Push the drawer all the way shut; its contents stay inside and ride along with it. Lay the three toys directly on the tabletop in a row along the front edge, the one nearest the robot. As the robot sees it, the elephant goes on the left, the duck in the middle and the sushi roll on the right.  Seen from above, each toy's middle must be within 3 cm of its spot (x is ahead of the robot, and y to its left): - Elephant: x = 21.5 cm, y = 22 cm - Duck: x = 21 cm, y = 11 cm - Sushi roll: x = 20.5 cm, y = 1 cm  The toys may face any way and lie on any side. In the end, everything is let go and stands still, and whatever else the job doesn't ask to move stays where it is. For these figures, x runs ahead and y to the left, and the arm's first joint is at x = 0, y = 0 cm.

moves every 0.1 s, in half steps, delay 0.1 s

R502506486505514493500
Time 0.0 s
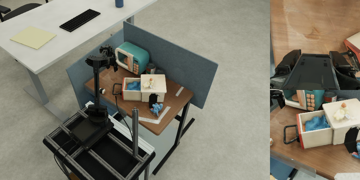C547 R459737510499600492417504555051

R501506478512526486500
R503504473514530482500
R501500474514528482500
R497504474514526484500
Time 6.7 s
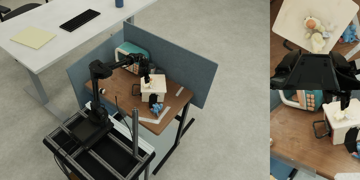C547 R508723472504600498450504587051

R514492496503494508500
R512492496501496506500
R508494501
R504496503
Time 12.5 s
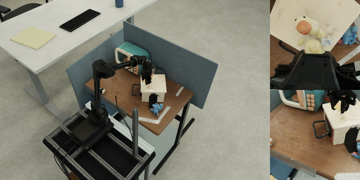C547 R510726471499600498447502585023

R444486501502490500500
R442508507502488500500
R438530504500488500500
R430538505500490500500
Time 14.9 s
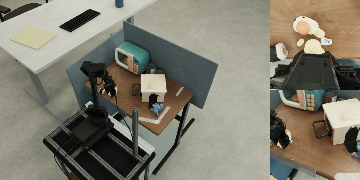C547 R458755471500600498422501563023

R492518497
R494518497
R496520497
R496520499
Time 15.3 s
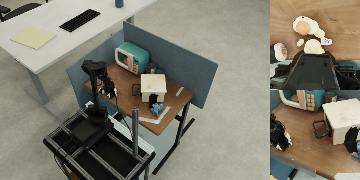C547 R457758471500600498422501563023

R496516499
R494508499500498500527
R494504499500498500527
R494504499500498500517
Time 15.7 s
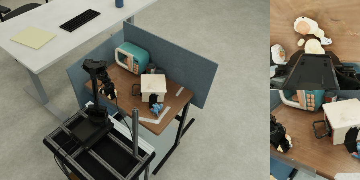C547 R457760471500600498422501562039

R496504499
R496504499
R496504499
R496504499
R496504499
R496504499
R496504499
R496504499
R496504501
R496504499
R496504499
R496504499
R496504499
R496504501
R496504501
R496504499
R496504501
R496504499
R493468507
R492434515
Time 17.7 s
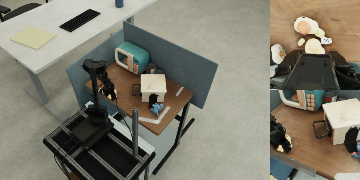C547 R457759470500600495422503563049

R476420535504490501500
R462424547506484501500
R451444545504480501500
R452464536504480501500
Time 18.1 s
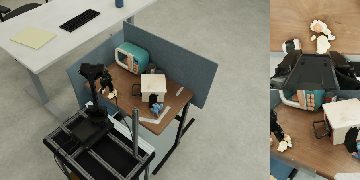C547 R453746477500600496419502558049

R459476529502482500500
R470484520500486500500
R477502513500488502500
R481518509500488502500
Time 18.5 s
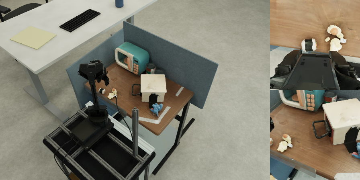C547 R447740482501600499413501550049

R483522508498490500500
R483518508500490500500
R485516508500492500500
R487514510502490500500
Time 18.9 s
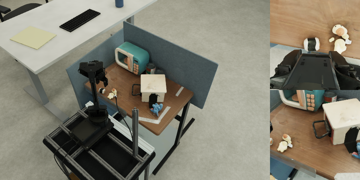C547 R445743483501600497411502545049

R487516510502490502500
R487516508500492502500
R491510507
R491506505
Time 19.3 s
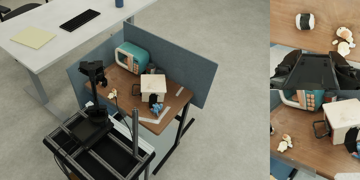C547 R444746484501600497409502542049

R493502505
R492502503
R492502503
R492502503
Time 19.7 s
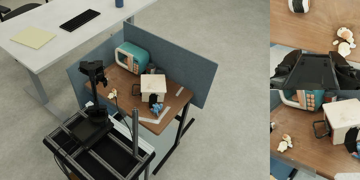C547 R444746484501600496409502541049

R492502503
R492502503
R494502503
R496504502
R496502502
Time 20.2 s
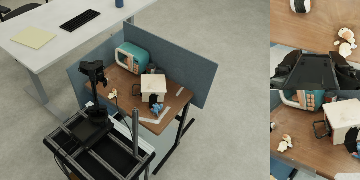C547 R443746484500600497409502541049

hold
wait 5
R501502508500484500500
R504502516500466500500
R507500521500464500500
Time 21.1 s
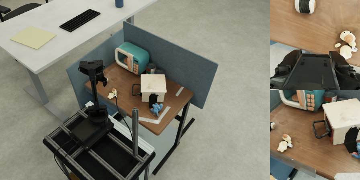C547 R443746486501600497405502531049

R509500521500466500500
R509502519500464500500
R510502519500466500500
R513502521500468500500
